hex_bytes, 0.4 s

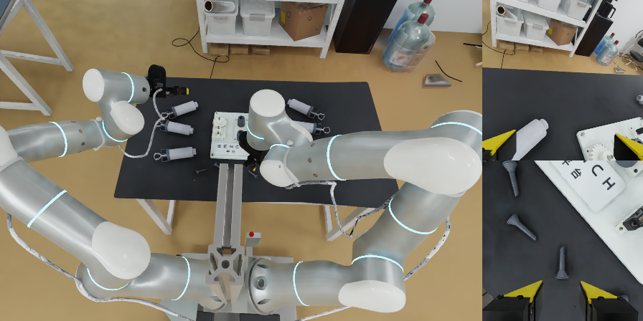R 83 936 512, -2 100 0, 69 1 72, 31. L -238 843 804, 50 66 56, 87 -35 -35, 85. Camera 1034, 2 87 49, 100 -3 0

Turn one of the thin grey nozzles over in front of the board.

80880180F800800800A56800800800800800800000
